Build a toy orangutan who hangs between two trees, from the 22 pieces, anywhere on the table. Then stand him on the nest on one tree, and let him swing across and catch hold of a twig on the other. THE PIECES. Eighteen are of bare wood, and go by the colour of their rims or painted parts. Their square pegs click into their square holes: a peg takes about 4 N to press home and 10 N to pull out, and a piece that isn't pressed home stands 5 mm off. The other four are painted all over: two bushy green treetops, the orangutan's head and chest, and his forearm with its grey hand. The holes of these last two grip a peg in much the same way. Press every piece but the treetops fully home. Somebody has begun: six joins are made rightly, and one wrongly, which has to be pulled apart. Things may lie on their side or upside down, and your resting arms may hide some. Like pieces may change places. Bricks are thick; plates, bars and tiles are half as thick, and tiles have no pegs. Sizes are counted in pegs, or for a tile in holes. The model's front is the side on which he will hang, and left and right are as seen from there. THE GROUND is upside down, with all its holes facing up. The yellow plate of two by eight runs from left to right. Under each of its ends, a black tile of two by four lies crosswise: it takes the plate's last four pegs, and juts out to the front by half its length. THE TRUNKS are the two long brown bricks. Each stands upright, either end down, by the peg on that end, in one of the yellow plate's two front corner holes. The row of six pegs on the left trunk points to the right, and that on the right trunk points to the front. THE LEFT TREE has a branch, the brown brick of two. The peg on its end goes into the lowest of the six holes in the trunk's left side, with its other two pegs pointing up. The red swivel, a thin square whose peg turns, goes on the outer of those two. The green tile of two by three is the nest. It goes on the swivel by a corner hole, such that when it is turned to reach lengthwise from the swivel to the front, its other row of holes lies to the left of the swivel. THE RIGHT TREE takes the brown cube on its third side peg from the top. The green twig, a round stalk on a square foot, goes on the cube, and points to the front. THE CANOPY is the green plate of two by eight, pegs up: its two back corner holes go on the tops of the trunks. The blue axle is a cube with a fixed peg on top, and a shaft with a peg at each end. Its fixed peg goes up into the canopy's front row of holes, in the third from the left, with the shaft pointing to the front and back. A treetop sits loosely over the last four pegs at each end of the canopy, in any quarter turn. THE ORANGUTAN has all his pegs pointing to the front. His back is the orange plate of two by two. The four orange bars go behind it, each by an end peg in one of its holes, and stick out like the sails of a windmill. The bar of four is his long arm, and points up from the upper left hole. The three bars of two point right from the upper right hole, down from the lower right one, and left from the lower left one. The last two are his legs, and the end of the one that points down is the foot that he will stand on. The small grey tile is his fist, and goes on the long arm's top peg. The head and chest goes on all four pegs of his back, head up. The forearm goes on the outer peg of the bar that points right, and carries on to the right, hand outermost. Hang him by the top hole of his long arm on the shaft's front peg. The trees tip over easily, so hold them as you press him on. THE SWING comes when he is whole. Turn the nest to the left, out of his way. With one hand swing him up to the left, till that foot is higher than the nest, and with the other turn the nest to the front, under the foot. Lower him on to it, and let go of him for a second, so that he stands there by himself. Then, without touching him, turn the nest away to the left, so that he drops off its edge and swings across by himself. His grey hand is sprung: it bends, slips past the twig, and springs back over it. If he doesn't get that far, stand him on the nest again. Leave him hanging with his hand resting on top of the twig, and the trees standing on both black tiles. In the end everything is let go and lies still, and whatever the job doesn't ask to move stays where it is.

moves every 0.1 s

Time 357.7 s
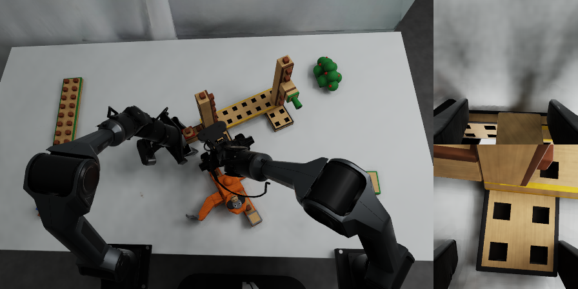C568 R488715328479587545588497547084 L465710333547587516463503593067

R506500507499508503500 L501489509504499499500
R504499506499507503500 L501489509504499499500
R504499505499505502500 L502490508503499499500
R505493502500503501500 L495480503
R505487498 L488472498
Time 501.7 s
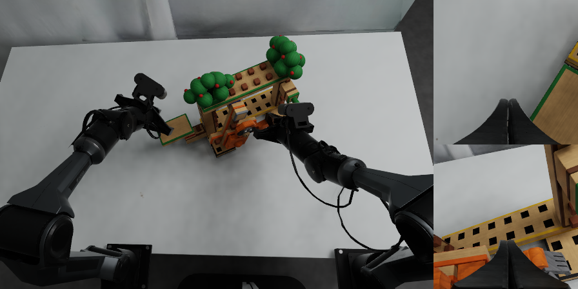C568 R520685340458550576589539524000 L446685346517585550583515446000

L500508501481496485500
L501507500482497484500
L502506500484498483500
L502506500486499483500
L502506501487499483500
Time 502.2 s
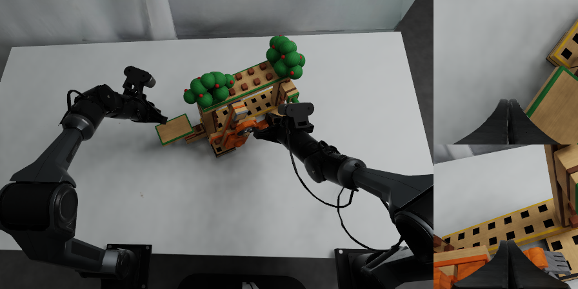C568 R520685340458550576589539524000 L445688346535589530586483451000

L505507503489500482500
L507507504491500482500
L510509504495501487500
L510509504497501492500
L509508504499501496500
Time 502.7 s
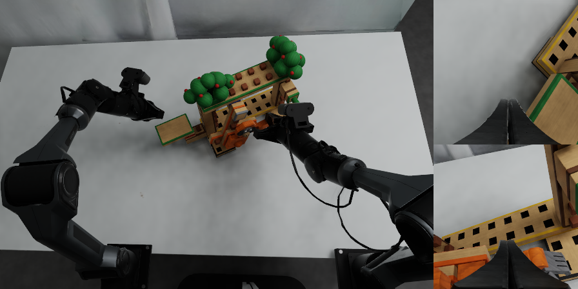C568 R520685340458550576589539524000 L447692348550584521582462456000

L508506504
L507506504501501498500
L508506504
L509506504
L508506503500501499500
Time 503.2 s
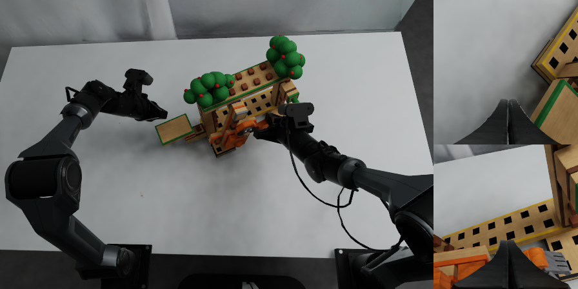C568 R520685340458550576589539524000 L449695349552583520581460456000

L506504502
L505502501
L504499502
L504499502
L504499502
L504499502
L503499501
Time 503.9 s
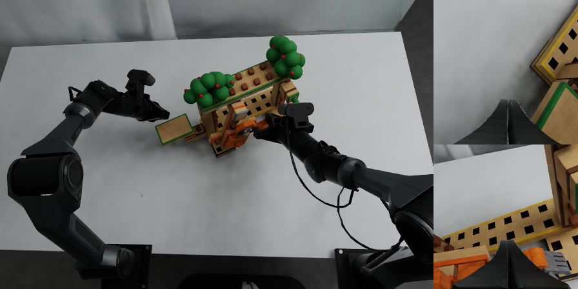C568 R520685340458550576589539524000 L450696349553583520580460456000

L502499501
hold
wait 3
R496506497498500503500
R492511495496500506500
R485518491493500510500
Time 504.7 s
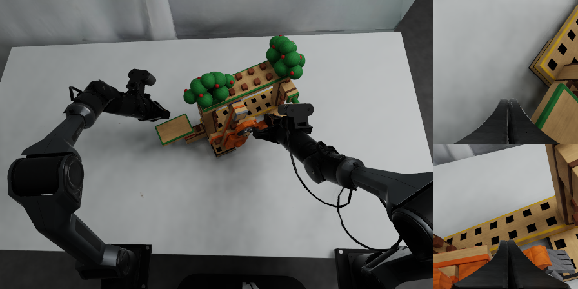C568 R519687339456550575587543522000 L450696349553583520580460455000

R478523486492500512500
R473523483491499514500
R471522482491499514500
R469518481490498515500
R468516480490498515500
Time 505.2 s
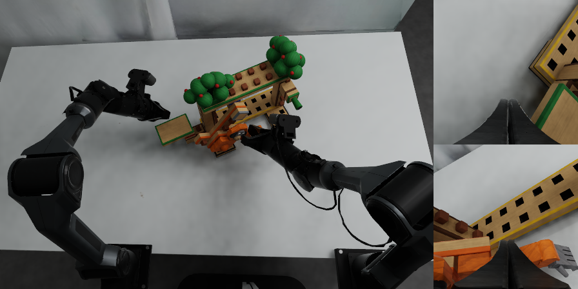C568 R508693334446546570576563517000 L450696349553583520580460455000

R467512479490498514500
R466508479491498514500
R465503479491498514500
R465500480491498515500
R476501485493498509500 L497500495
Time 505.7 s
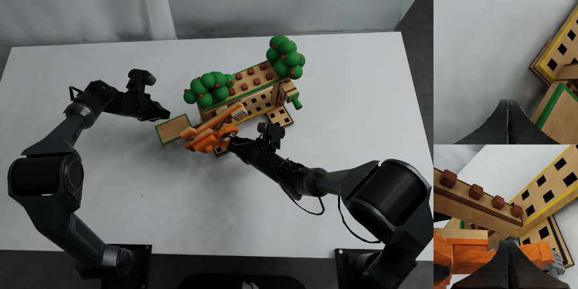C568 R494693328435539565559580511000 L450696349553583520580460455000

R487503491496499504500 L494501489
R494505494 L490501480
R495506495 L488500473
R496506495 L490500469
R496506495 L493500467
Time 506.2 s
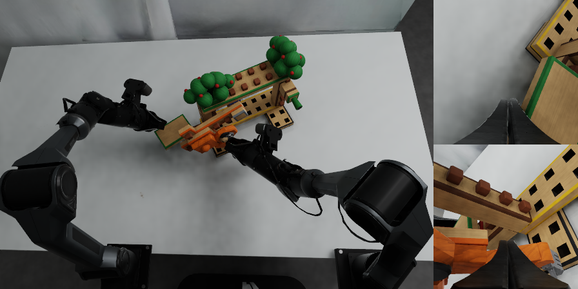C568 R493692327434538565557582510000 L448696341553583519580460455000

R497506495 L498500466
R498506496 L502500467
R499506497 L507500468
R500506497 L510500469
R501505498 L508500478
